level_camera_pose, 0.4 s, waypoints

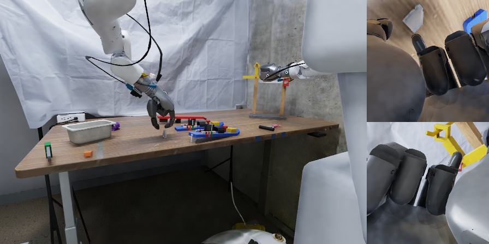R 496 -60 1167, 33 -43 84, 93 1 -36, 33, tips -70 -144 220, -70 -186 221, -31 -144 124, -10 -148 122, 4 -150 111. L -88 175 769, -17 96 20, 74 0 67, 28, tips -51 142 226, -49 179 226, -23 143 133, -3 147 129, 11 154 117. Camera 228, 0 20 98, 100 0 0
R624485542533457584593501464033t500500500i500500500m500500500r500500500l500500500 L478544442483596520574500567028t500500500i500500500m500500500r500500500l500500500

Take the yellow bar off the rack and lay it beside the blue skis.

R614481556534460585593501464034 L478544442483596520574500567030i500499500
